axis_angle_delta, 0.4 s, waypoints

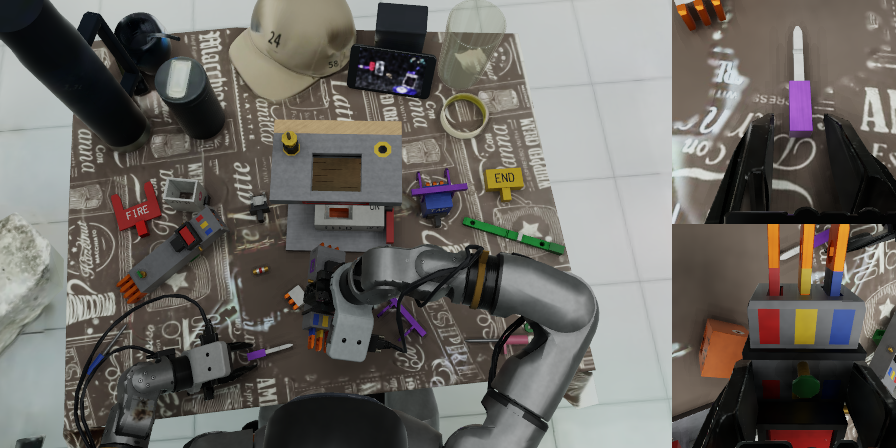R 198 34 138, -6 44 -89, 12 89 43, 44. L 123 160 12, 23 -76 -61, -96 -29 -1, 27. Camera 103 1 873, 27 2 -96, 1 -100 -2

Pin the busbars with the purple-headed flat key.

right position: 0.0 0.0 0.0; rotation: 0.10 -0.85 -0.52 0.1; gripper: 0.0
left position: -0.1 -0.3 -0.3; rotation: 0.30 -0.75 -0.59 0.7; gripper: 0.0
